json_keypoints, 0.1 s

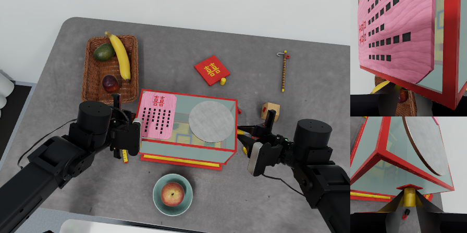R 362 -148 183, 49 70 -52, 73 -1 68, 16. L 365 145 182, 65 -33 -69, -73 1 -69, 16. Camera 144 5 765, 38 4 -92, 11 -99 0
{"right": {"points": [302.8, -232.5, 244.6, 348.4, -148.0, 170.3, 374.7, -148.3, 194.9]}, "left": {"points": [287.6, 184.4, 264.8, 352.3, 145.6, 169.7, 378.5, 145.2, 194.5]}}

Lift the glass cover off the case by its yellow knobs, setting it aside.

{"right": {"points": [300.2, -210.8, 275.1, 353.2, -126.5, 207.4, 367.5, -126.6, 221.4]}, "left": {"points": [283.3, 208.0, 294.9, 356.2, 169.3, 207.2, 370.3, 169.0, 221.3]}}
